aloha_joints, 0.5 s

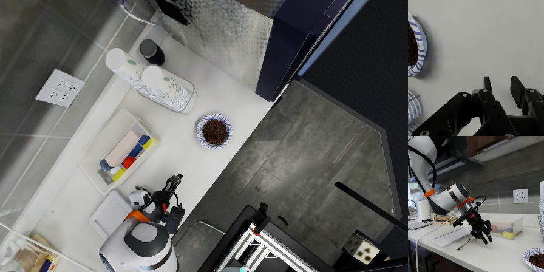R joints -9 3 -14 -145 -64 150 28, 435 -239 60, 5 -52 -85, -7 85 -52, 31. Camera 316 -489 758, 19 6 -98, -80 -57 -19
[-0.150, 0.045, -0.244, -2.531, -1.112, 2.614, 0.487, 0.35]

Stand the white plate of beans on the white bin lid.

[-0.162, 0.178, -0.308, -2.425, -1.604, 2.486, 0.860, 0.34]
